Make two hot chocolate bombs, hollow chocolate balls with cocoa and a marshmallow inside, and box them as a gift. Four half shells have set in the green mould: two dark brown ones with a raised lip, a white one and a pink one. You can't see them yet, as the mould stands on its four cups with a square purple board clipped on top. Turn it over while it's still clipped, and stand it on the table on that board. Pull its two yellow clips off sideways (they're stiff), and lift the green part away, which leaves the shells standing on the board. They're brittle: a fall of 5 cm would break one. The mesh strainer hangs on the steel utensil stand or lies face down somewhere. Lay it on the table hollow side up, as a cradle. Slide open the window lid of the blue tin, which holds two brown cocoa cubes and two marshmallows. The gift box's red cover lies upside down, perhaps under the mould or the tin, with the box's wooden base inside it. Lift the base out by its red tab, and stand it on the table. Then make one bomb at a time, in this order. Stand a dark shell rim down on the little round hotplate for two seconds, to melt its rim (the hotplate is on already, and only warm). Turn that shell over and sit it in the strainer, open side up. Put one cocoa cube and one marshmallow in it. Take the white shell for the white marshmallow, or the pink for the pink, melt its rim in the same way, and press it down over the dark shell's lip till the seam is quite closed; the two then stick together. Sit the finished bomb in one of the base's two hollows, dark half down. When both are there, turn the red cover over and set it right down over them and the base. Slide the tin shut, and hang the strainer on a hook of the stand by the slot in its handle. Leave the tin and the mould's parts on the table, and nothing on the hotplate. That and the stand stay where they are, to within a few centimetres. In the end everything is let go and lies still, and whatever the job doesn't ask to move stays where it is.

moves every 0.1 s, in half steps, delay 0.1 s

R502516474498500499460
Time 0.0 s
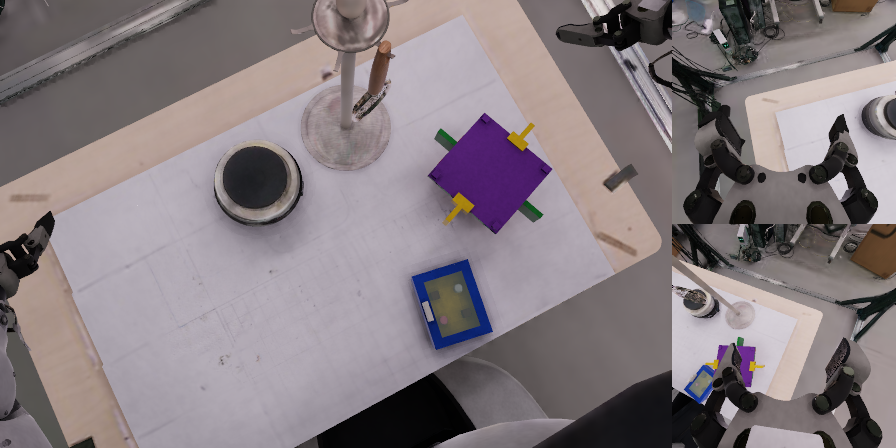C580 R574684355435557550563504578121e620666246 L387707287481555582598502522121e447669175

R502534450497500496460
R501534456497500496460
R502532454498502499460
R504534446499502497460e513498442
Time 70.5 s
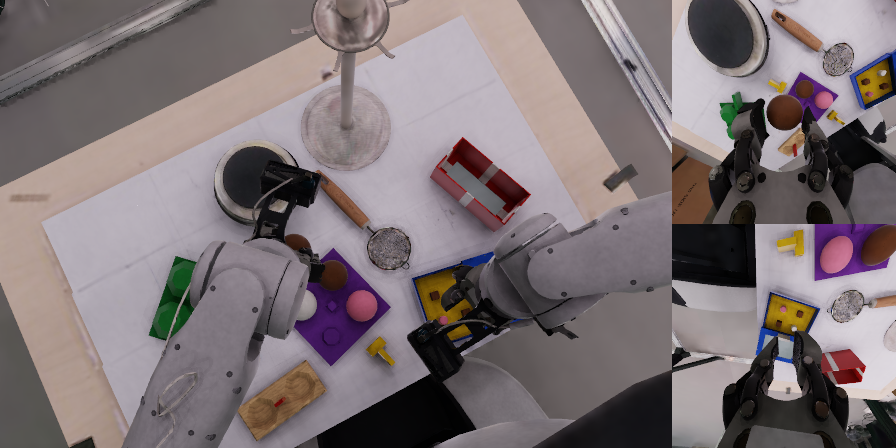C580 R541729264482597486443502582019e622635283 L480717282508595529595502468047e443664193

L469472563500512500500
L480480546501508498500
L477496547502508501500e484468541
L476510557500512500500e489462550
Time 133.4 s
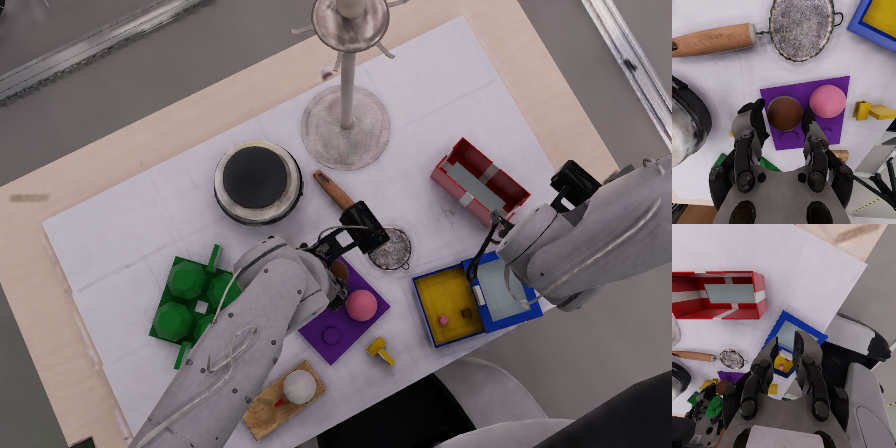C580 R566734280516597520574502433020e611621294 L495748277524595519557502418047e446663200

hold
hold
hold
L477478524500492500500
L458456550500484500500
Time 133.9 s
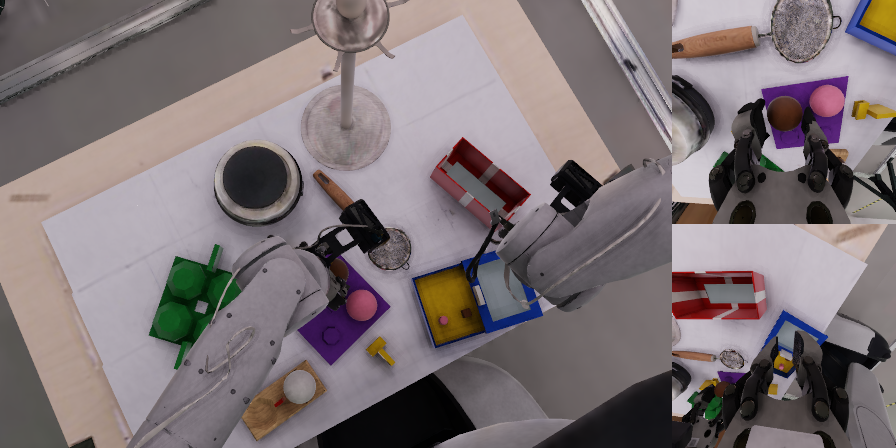C580 R566734280516597520574502433020e611621294 L495747277524595519558502419047e446662200

L442436574502478501500
L437430578502478501500
L437428583503478499500
L435432586503478499500
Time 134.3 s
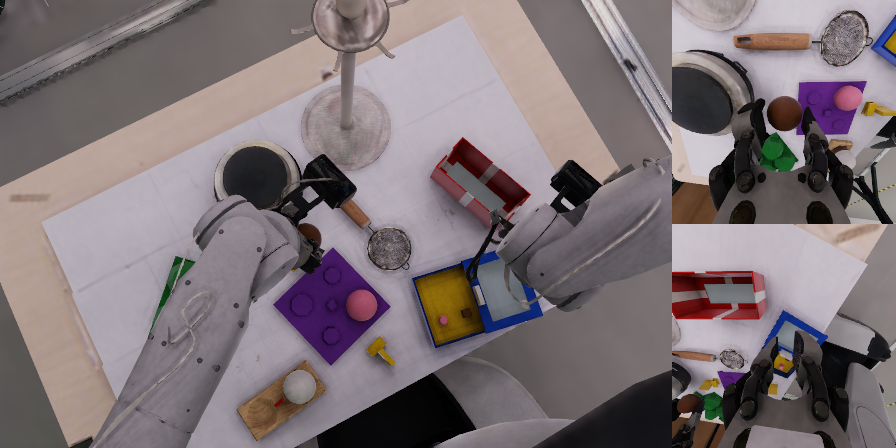C580 R566734280516597520574502433020e611621294 L483735290521595522569502428047e444658205

L443452575502480501500
L453470564502484501500
L457482557500486500500
L469486541500490500500
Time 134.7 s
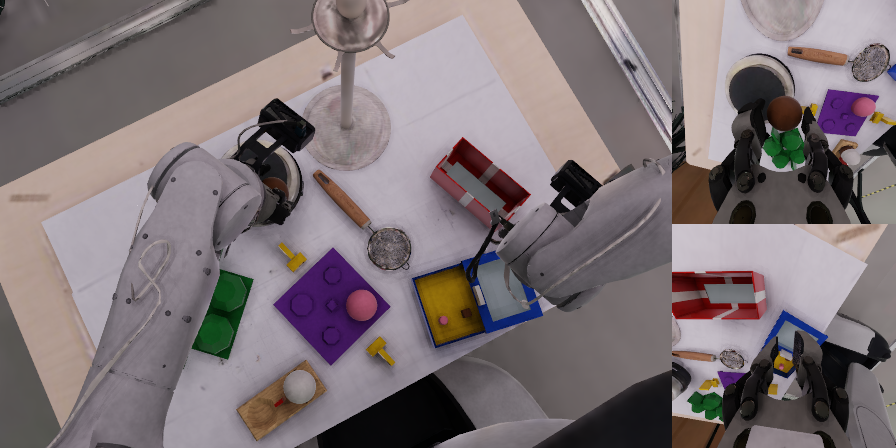C580 R566734280516597520574502433020e611621294 L472726304517595526578503437047e444653213

L477514533500490500500
L481538529500490500500
L481540522500490500500
L491532509
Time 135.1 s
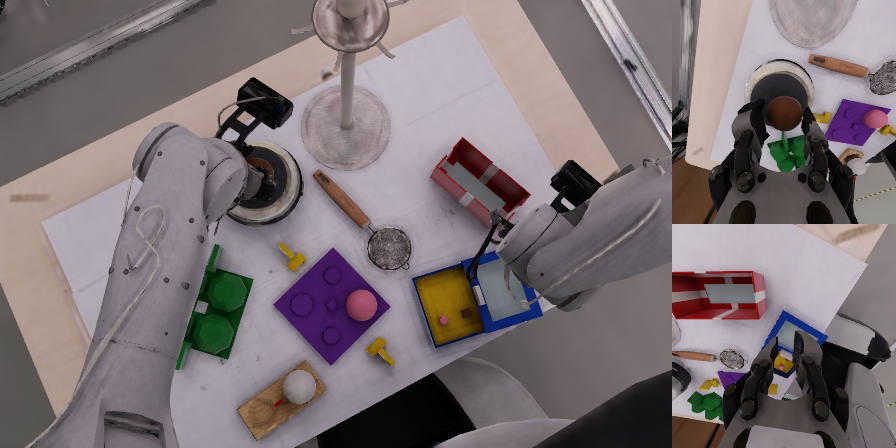C580 R566734280516597520574502433020e611621294 L467730311516595527583503444047e448650219

L497530501
L501518498
L502512501
L502510501
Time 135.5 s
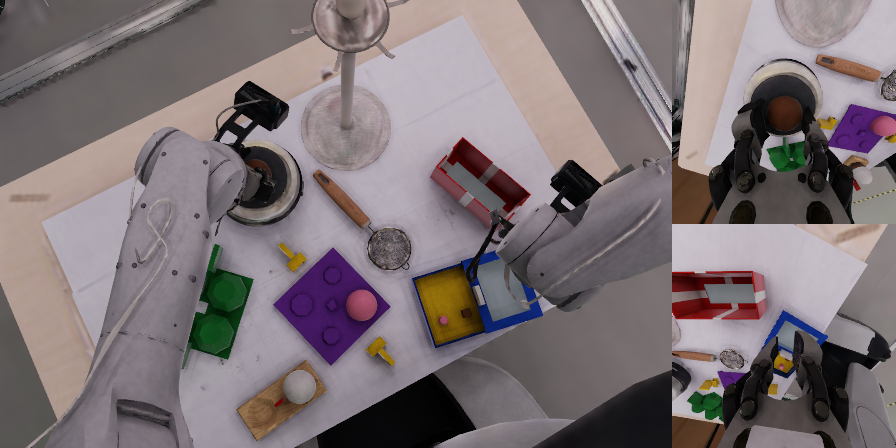C580 R566734280516597520574502433020e611621294 L466735311515595528584503445047e450650221

L502506501499502502514
L501506498497502501508
hold
hold
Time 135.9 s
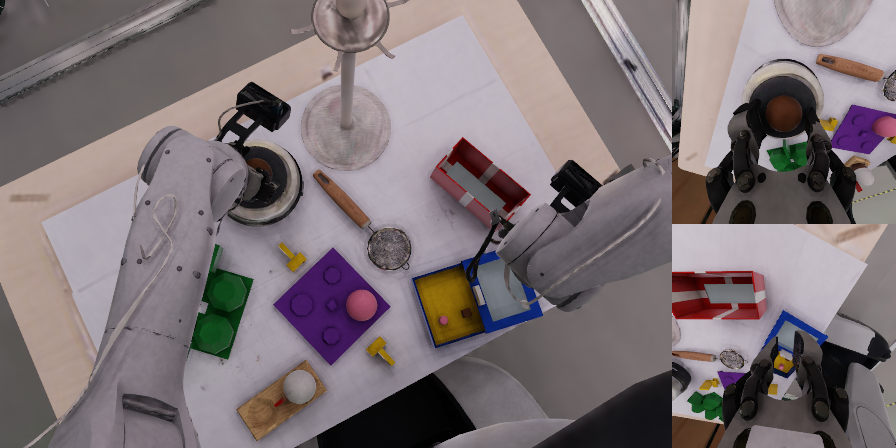C580 R566734280516597520574502433020e611621294 L466736311515595527583502444056e451650222

hold
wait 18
L500500500500500500495
L500500500500500500495
L500500500500500500490
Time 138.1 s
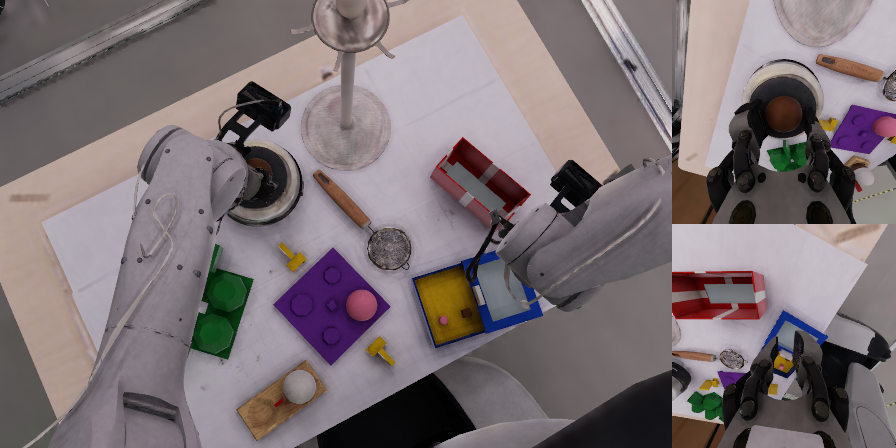C580 R566734280516597520574502433020e611621294 L466736312515595527583502444053e452649222

L500500500500500500490
L500500500500500500490
L500500500500500500495
L500500500500500500495
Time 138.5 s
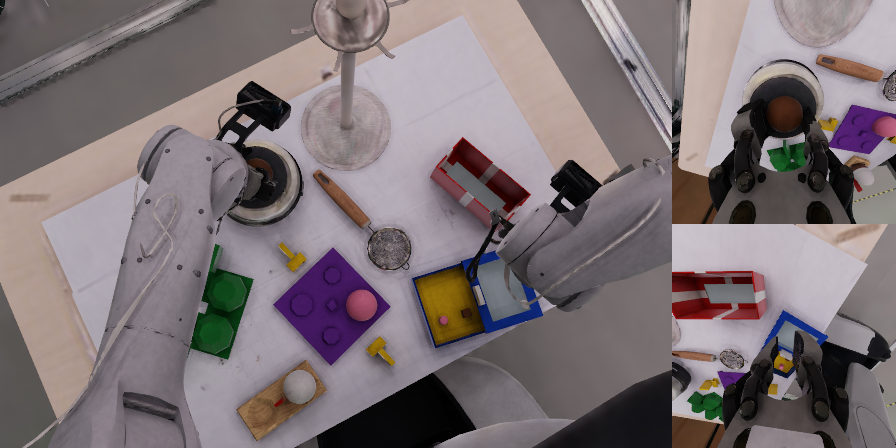C580 R566734280516597520574502433020e611621294 L466736312515595527583502444048e451649222

L500480500500500500495
L500460500500500500505
L499470502
L497490501e498508490
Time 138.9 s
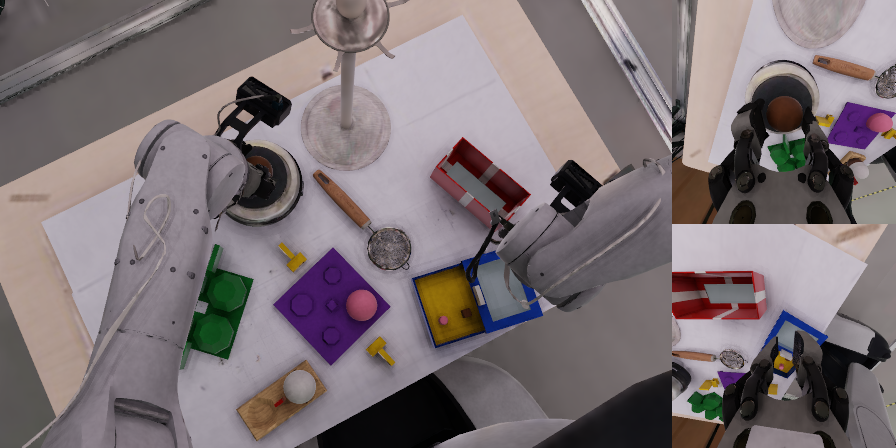C580 R566734280516597520574502433020e611621294 L467732312515595526583502444048e450649221

L496500498
L501500498
hold
hold
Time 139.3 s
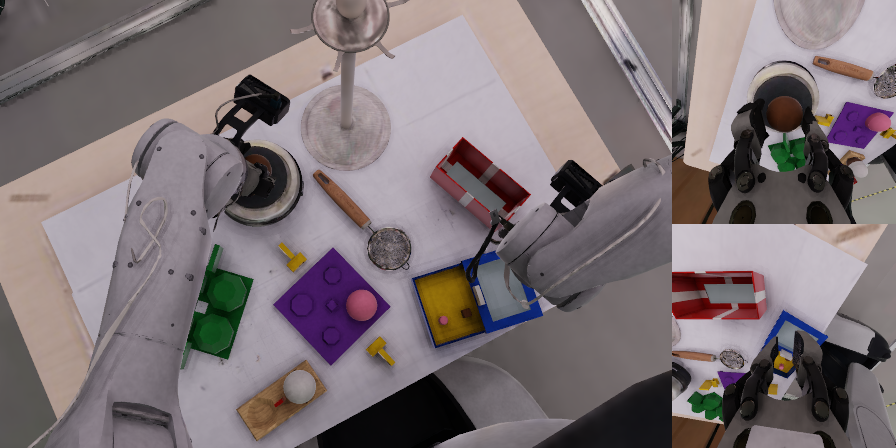C580 R566734280516597520574502433020e611621294 L466731312516595527583502444048e450650220

hold
hold
R479490501498496517540 L514492489509498487500
R459480502495490533540 L530482479517496470500
R457476506493490537529 L535482468518496464500
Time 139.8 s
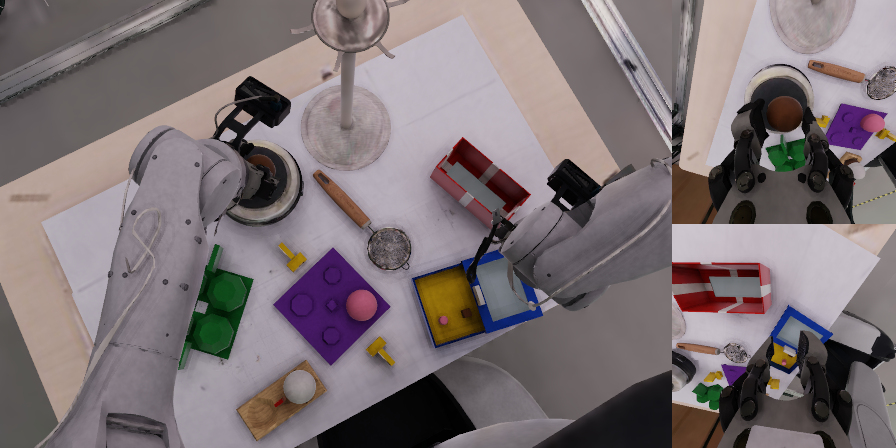C580 R563732280507598519576508435042e614620293 L469729311522593531583499445048e448652216

R456476508494490535510 L537482469518498464500
R456478508496490536500 L539484470518498464500
R455480505495490538500 L537484469518498464500
R457480506493490537500 L538484467518498464500
